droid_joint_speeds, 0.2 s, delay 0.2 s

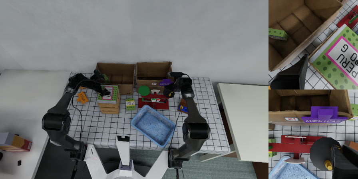R joints 6 92 -81 0 57 -1, 398 -272 209, 41 3 -91, 7 -100 0, 12. L joints 0 89 -72 -34 58 56, 365 187 205, 32 -47 -82, -70 -70 12, 100. Camera -155 -40 1026, 54 3 -84, 7 -100 2

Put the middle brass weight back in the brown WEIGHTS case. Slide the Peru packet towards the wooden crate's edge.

[0.00, 0.00, 0.00, 0.00, 0.00, 0.00, 0.95, -0.08, -0.06, 0.08, 0.02, -0.06, -0.06, 0.00]
